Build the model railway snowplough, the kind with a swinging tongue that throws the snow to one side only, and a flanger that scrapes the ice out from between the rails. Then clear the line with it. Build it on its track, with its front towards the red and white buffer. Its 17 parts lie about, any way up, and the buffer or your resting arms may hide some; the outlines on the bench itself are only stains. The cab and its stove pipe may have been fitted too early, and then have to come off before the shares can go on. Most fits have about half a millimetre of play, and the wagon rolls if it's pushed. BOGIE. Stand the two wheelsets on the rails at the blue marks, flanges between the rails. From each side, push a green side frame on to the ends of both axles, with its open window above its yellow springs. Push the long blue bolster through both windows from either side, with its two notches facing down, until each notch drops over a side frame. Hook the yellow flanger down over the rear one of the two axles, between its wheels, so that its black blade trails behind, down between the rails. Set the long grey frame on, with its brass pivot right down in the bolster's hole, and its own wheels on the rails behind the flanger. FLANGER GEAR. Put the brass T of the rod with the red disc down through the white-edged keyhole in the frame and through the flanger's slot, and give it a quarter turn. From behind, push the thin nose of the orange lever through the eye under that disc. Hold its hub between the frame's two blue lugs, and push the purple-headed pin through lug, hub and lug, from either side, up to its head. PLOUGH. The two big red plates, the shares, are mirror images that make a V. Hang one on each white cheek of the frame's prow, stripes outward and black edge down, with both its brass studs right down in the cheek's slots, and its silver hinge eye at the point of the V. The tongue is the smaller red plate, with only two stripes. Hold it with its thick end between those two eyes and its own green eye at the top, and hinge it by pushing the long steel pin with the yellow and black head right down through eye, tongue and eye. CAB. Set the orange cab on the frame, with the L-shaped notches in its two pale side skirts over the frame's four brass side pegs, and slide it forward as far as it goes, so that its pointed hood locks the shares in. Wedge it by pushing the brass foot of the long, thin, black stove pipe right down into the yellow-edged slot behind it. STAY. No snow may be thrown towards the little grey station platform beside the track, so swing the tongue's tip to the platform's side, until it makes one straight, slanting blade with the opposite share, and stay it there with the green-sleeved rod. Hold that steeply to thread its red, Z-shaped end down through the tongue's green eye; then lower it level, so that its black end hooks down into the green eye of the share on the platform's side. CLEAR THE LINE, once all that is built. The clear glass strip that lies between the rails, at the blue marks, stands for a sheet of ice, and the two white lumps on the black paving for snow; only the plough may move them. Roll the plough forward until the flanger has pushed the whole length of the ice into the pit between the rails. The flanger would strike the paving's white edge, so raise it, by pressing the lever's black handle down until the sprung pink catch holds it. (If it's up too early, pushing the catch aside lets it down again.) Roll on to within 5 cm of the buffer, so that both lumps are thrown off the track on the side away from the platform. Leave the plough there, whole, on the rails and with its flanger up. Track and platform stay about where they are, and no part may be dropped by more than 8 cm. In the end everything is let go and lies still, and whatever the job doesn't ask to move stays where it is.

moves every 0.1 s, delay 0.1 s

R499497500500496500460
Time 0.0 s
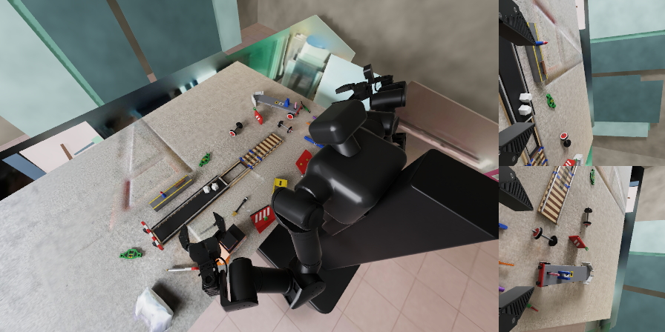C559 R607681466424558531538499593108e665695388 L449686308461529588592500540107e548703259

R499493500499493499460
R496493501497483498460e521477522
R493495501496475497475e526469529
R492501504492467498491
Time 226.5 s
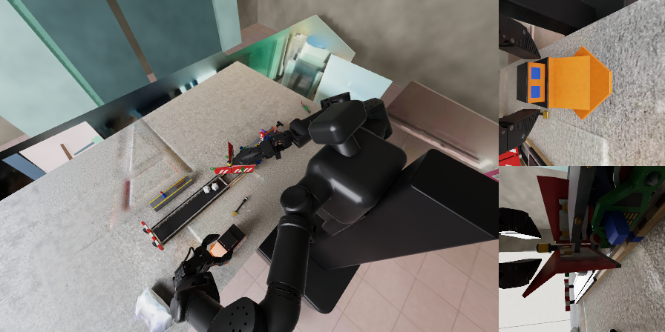C559 R484712388406525475526499403033e620676444 L473728289548571552426500568077e505630229

L500509501
L500508500
L500507498
L501507498
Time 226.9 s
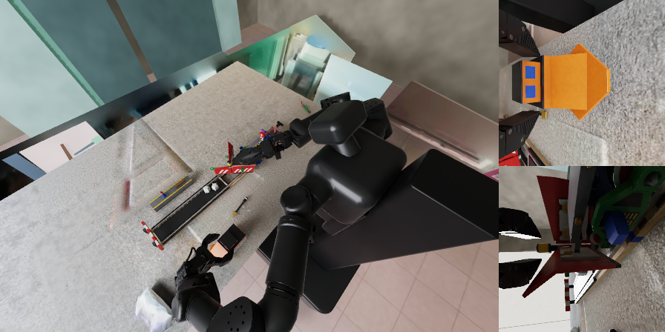C559 R484712388406525475526499403033e620676444 L473729290548570553427499568083e504631229

L501507498
L500507498498500500506
L500507498
L500507498
L500507498
L500507498
L500507498
L500507498
L500507497
L503511500498499500522
L505515502498499499522
L512524504498499498516
L515529504497498498505
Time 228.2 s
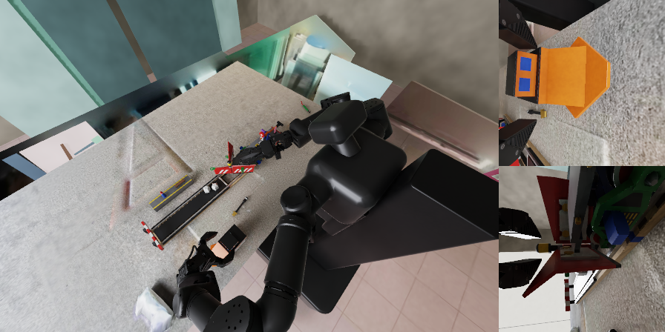C559 R484712388406525475526499403033e620676444 L474732292548570554426498568104e503631229

L515529504497499499500
L517534509
L500500500500500500500
L500500500500500500500
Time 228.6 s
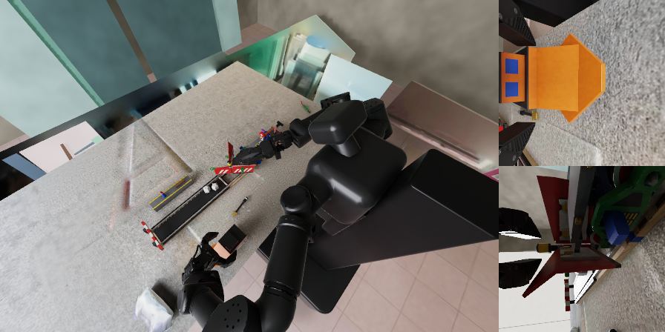C559 R484712388406525475526499403033e620676444 L477735293548570552426501567106e503632230

L484512499499497508500
L503509504
hold
hold
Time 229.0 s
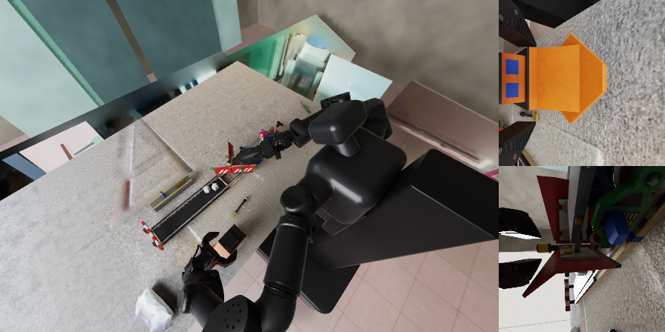C559 R484712388406525475526499403033e620676444 L476736293546572553425499567105e503632229

L498501500
L496496496
L495491492501500499500
L493489491501500498500
L493490491
L496494495
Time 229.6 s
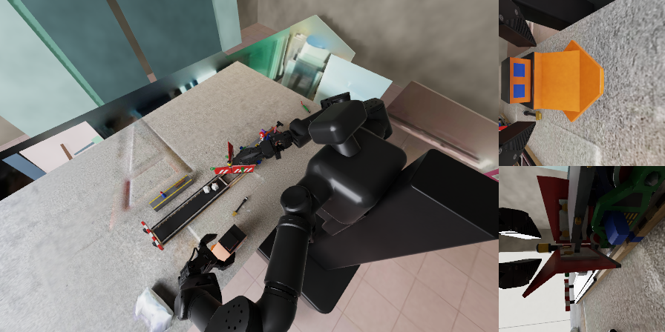C559 R484712388406525475526499403033e620676444 L474733290547570553425500566105e503632229

L498498498
hold
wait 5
L504503502
L507506504
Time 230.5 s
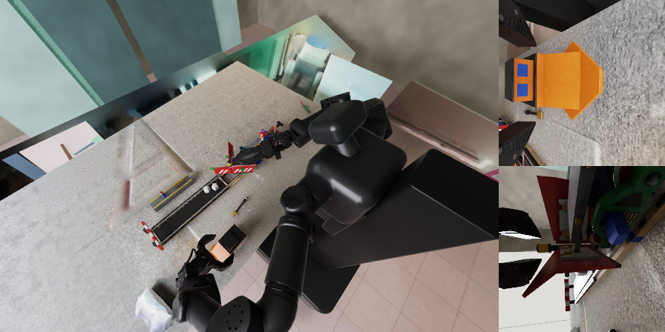C559 R484712388406525475526499403033e620676444 L473732289547571553425500566105e504631229

L513513508500501499500
L517518511
L515516511
L511512509
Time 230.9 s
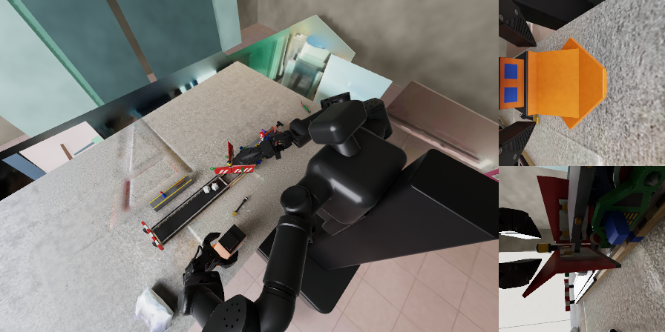C559 R484712388406525475526499403033e620676444 L478737292548570553426500567105e502632230

L507509508
L506508507
L503505504
L501502502
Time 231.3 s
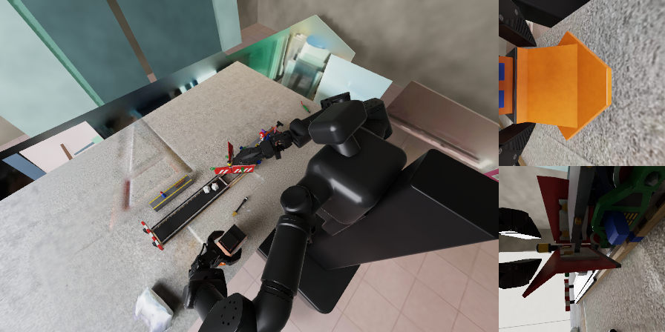C559 R484712388406525475526499403033e620676444 L481741295548570553426500567105e501633230

hold
hold
L500501501499500500460
L500501501499500500460
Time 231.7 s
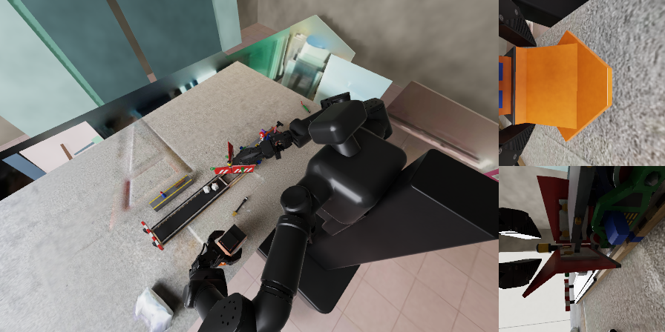C559 R484712388406525475526499403033e620676444 L481741295548570552426501567103e501634230

L500499501500500500460
L500500500500500500460
L500500500500500500460
L500500500500500500460
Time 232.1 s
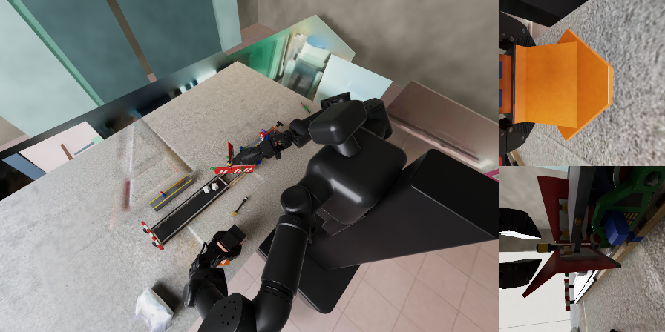C559 R484712388406525475526499403033e620676444 L481741296548570552426501567080e501633230

L500495500500500500460
L500490500
L500487500
L500487500
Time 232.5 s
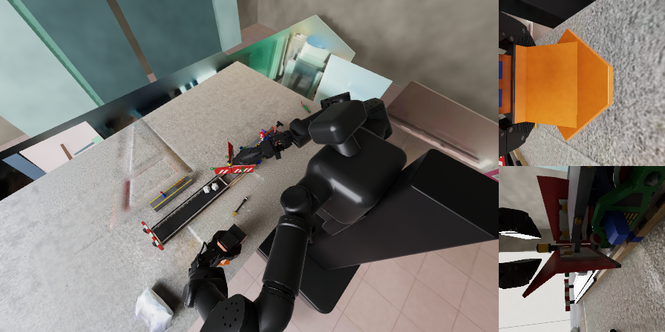C559 R484712388406525475526499403033e620676444 L481739296548570552426501567080e502633230

L500493500
L500498500
hold
hold
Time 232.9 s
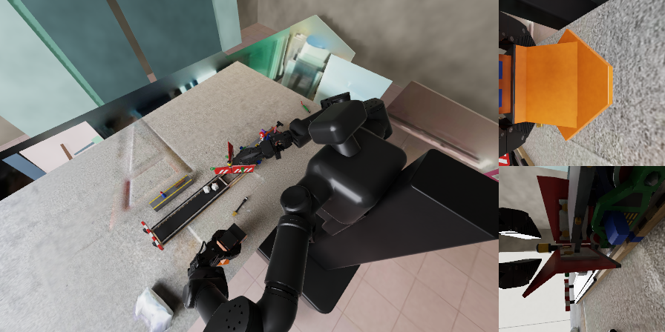C559 R484712388406525475526499403033e620676444 L481736296548570552426500567080e504631229

R501495501500500500540 L501494501
R503490502501500500540 L501489502
R508478510504497500540 L502480512501496500490
R513469517506495500534 L503472521502492499490
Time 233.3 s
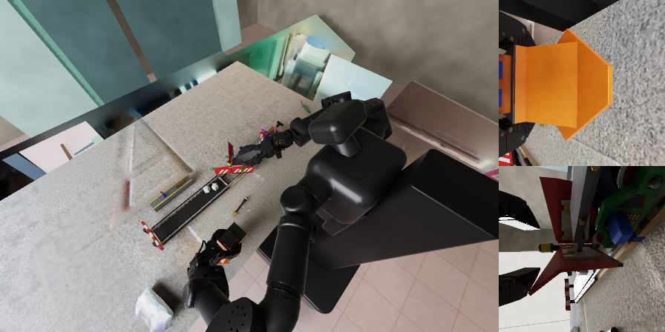C559 R486710388407526474527500404067e622674445 L482733297547570553425501566080e506629229

R521466536512490498523 L507467538505489498490
R529469547517484496513 L510467550506486497490
R532473561521483491505 L515467557506487495490
R535479562523481485500 L516468560507487494490
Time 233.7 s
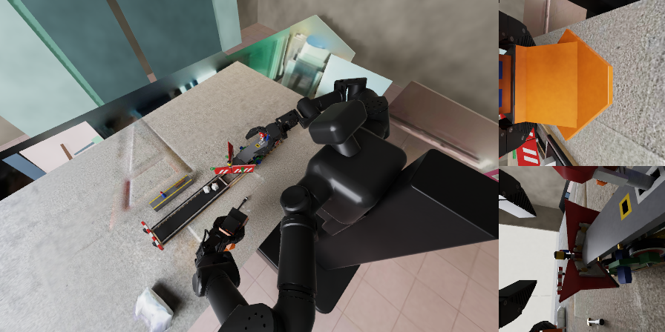C559 R497700401416539462546513412095e630658451 L484720313539565566414501550080e512624227

R536483564522482477500 L517470562507490493490
R539489561520484469500 L517472561507492491490
R538499555517491471500e473477506 L516471563507495492490
R538512550514498474500e479485503 L515472563506498493490
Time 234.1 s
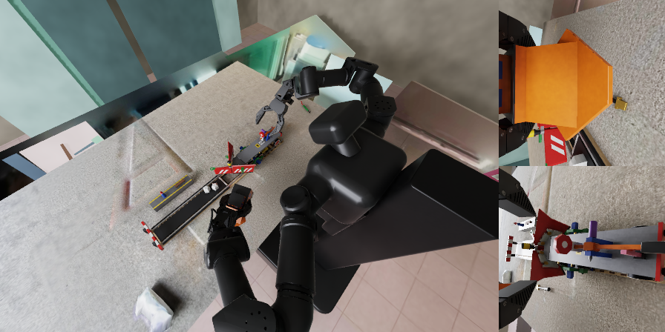C559 R516698426451577460573511433095e628642455 L490708339534553577407508535080e509625229

R536531540510503479500 L515473564506502494490
R530540536509505486500 L515474564505504495490
R522543522505504491500 L513476565504507498490
R513541513502504495500 L512478565503510500490
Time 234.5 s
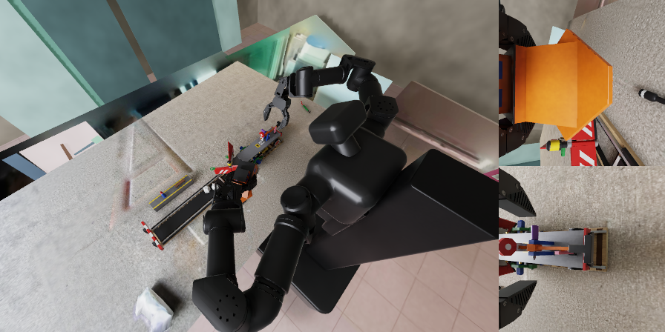C559 R530711442473593474572502431095e625640455 L497699365541545580409516538080e491634238

R506531504501502497500 L510482566500513504490
R502520500 L508486567499515507490
R499508499 L506494569498516513490
R500503500 L505505568495517517490
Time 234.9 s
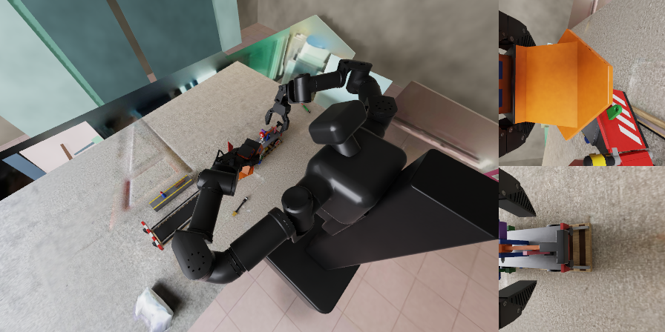C559 R532721444476594476570500429095e625643455 L502695392553550569417511555080e468646265

L505521558495514518490
L502535548495511518490
L503543526495506512490e498501544
L502538514498503506490e501503522
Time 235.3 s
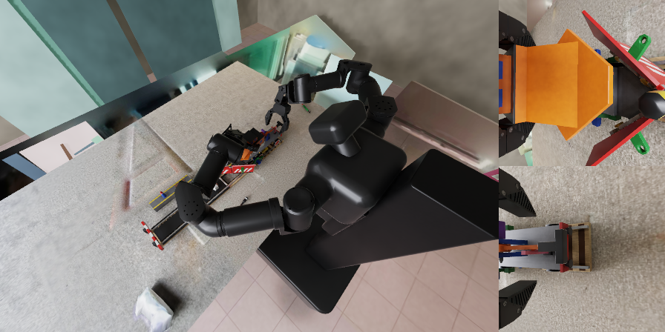C559 R532721444476594476570500429095e625643455 L504706413550567555428496570080e460650297

L498528505499501503490
L501517502
L500508501
L500503501
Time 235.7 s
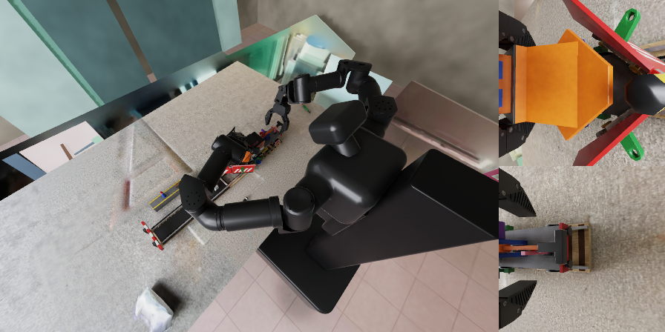C559 R532721445476594476570500429095e625643455 L504716415548570553430494571080e461652302

hold
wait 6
R499504498 L500502500
R497508497 L500504500
R497512497 L501506500
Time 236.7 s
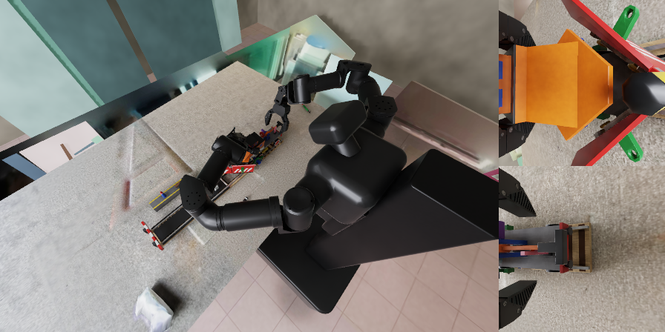C559 R532722444476594476570500429095e624644455 L504716416548570553430494571080e461652302

R497513497 L501506500
R497514496 L500506500
R496514496 L499506501
R497512496 L499505501
